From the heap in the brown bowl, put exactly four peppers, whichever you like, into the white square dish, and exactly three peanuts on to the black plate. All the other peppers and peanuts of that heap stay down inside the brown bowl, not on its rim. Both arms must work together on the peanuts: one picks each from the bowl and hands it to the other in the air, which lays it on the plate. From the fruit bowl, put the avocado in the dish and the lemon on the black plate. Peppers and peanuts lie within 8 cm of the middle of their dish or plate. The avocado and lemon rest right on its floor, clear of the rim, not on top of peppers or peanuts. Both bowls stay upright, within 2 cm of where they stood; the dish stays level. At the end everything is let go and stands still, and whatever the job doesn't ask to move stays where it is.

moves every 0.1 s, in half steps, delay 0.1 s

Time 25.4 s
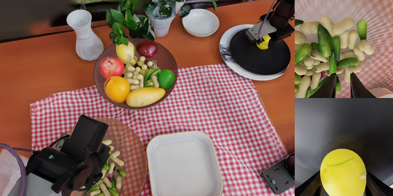C565 R617667384508600501461502592046 L470657277503597525545477586016

R507514494494502500500
R506514496494502500500
R504514495494500500500
R504514495494500500500
R504514495494500500500
R504514495494502500500
R504514495494502500500
R504514495
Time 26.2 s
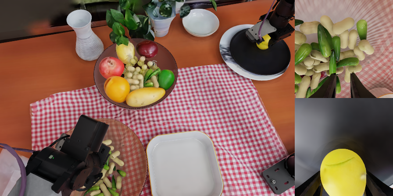C565 R617667384508600500461503592046 L470657277503597525545477586016

R504514495
R504514495
R502514494
R502514494
R502514494
R504514495
R504514495
R502514494
R502514494
R502514494
R504514495
R502514494
R502514494
R502514494
R504514495
R504514495
R502514494
R502514494
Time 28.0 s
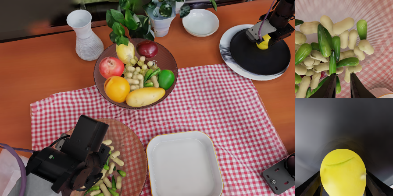C565 R617667384508600500461503592046 L470657277503597525545477586016

R502514494
R502514494
R502514494
R502514494
R502512494
R502512494
R502512494
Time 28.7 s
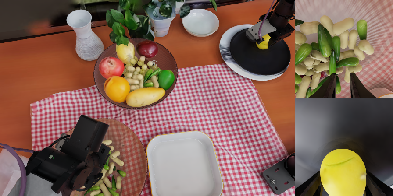C565 R617667384508600500461503592046 L470657277503597525545477586017

R502512494496500499518 L508502496492506499511
R502514494496500499518 L514506492485510501511
R501510496498500499511 L519504490478514501500
R502488501 L521498489477516500495
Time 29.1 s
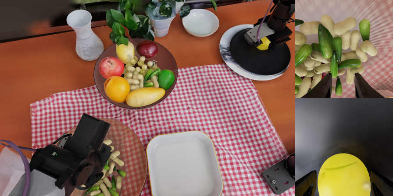C565 R616671383508600496461507592063 L470658277502598521546480586027

R501458509511500500500 L521492484479516499495
R501432513518500498500 L518492481482514498500
R502404518524500498500 L513492481486510497500
R502376522532500499500 L509492486491508497500
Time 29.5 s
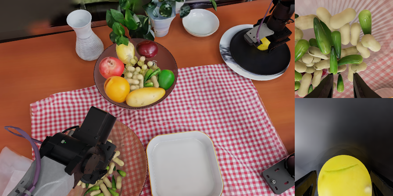C565 R616671383508600496461507592063 L472659276502599513551488585023

R502360522537500499500 L509490493495506496500
R475374504529502502511 L508490496495504496500
R449400483518504504511 L510490497497504497500
R429426467508506507506 L509490499497504497500
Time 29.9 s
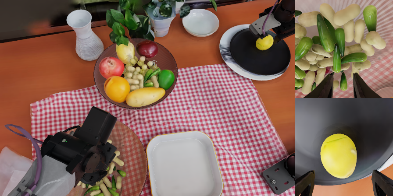C565 R616659385508599506462497592070 L472659275502599510552490585023

R432442471504504508500 L509490499498504495500
R427438467503504510495 L509488499498504495500
R428430465504508512495 L509488499498504495500
R418424457504508512500 L509488499
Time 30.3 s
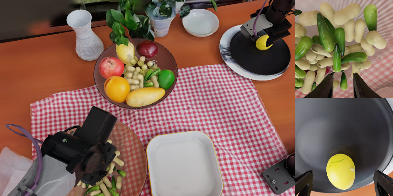C565 R607658380507600503463500593070 L472659275502599510552490585023

R427426462506506513500 L506488500
R424428459505506515500 L506490500
R424430457503508514500 L506492500
R417430452503510516500 L504494500
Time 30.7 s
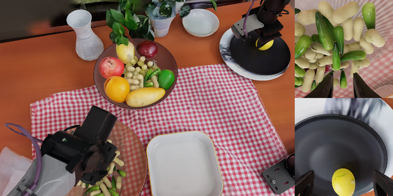C565 R596654376503600500465501594069 L473659275503599510552490585023

R427434460503508514500 L504494500
R424432457503508514500 L503494499
R425432455503510516500 L504492500
R416428452503510516500 L504494500
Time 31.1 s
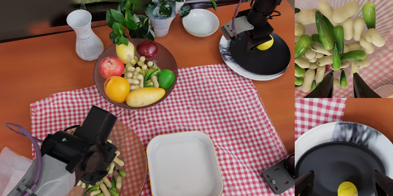C565 R586652370500600497468503595069 L473659275503599509552490585023

R427430460505508517500 L504494500
R426428458505508517500 L504494500
R424426459504508518500 L504492500
R414422455504510518500 L504494501
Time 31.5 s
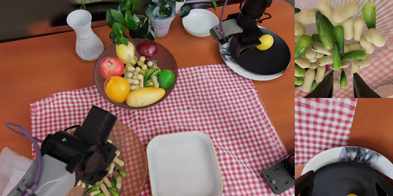C565 R575650364497600492470506595069 L473659275504600509552490585023

R424422463506508519500 L502494501
R424422463506508519500 L502494501
R423422461506510519500 L502496501
R414418455503510520500 L502496501
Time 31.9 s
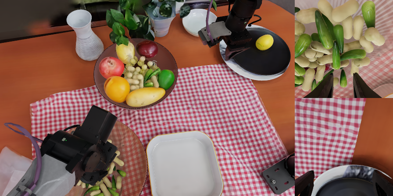C565 R565647359493599489473508596069 L473659275504599509553490584023

R425424461505508521500 L502494501
R425424460503508520500 L502496501
R424428457501510520500 L502496501
R415424454501510522500 L502496501
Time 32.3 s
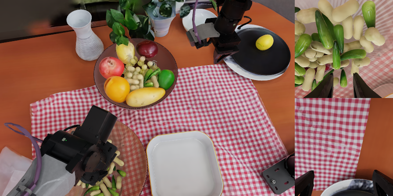C565 R554644354489599488475509596069 L473659275504600509553490584023

R424432459501506520500 L502496501
R425438455497508520500 L502494501
R424442457497508520500 L502496501
R416444452495510519500 L502496501
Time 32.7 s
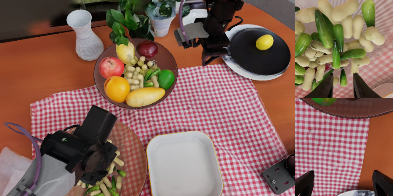C565 R543639349484598488477509597069 L473658275504600509553490584023

R426452458496506518500
R425454455494508517500
R424454457492508516500
R419452455493510519500
